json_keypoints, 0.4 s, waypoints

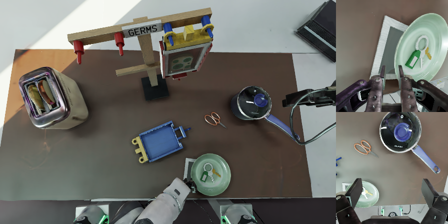R 555 -386 369, 1 -5 -100, -1 -100 5, 88. L 247 -107 58, 10 -48 -87, 15 -86 49, 24. Camera 470 4 763, 15 -2 -99, 0 -100 2
{"right": {"points": [553.3, -379.6, 489.1, 555.3, -331.7, 366.5, 554.4, -440.0, 372.1]}, "left": {"points": [235.2, -49.3, 162.2, 250.1, -126.0, 68.5, 243.5, -88.0, 46.7]}}

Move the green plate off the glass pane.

{"right": {"points": [553.3, -379.6, 489.1, 555.3, -331.7, 366.5, 554.4, -440.1, 372.2]}, "left": {"points": [240.9, -65.4, 144.3, 254.3, -142.9, 51.0, 247.9, -105.1, 29.1]}}
